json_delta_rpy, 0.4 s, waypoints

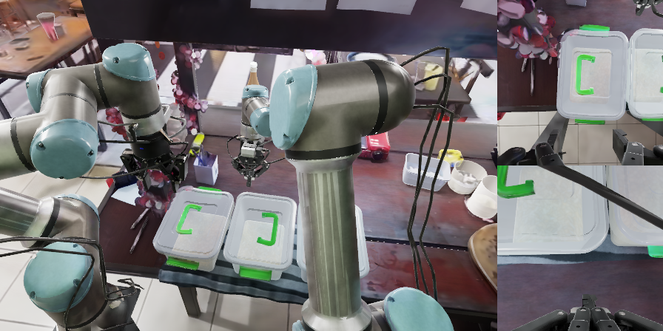R 486 26 109, -26 2 -97, 6 100 1, 0. L 220 195 352, 0 0 -100, -1 -100 0, 62. Camera -252 -71 899, 72 10 -69, 13 -99 0

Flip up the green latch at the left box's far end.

{"right": {"position": {"x": -16.1, "y": 110.6, "z": -18.9}, "rotation": {"roll": -0.2, "pitch": 3.1, "yaw": -0.2}}, "left": {"position": {"x": -30.1, "y": 88.8, "z": 96.2}, "rotation": {"roll": -0.5, "pitch": 0.1, "yaw": 0.4}, "grip": 1.00}}
